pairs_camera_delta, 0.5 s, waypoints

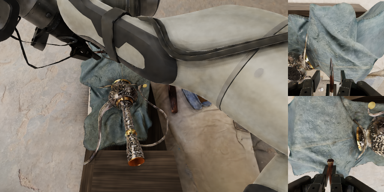R -119 -158 604, -17 38 91, -1 92 -39, 10. L -160 -154 612, 54 33 78, 0 -92 39, 44. Camera 872, -4 -39 -92

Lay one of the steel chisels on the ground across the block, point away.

R: position x=+3 y=+3 z=-1 rotation rx=+0.0 ry=+0.3 rz=-0.1 grip=-10 | L: grip=-1
